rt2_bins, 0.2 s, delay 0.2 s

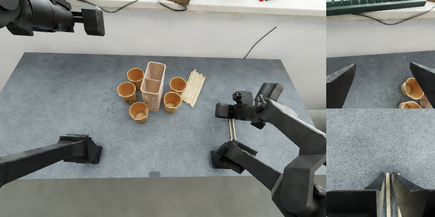R 208 -328 16, 41 -3 -91, -7 -100 0, 11. L 354 247 286, 75 -2 -66, -2 -100 1, 86. Camera -27 -2 546, 41 -3 -91, 4 -100 5

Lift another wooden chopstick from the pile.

0 127 128 134 128 128 128 228 128 128 128 128 128 128 0
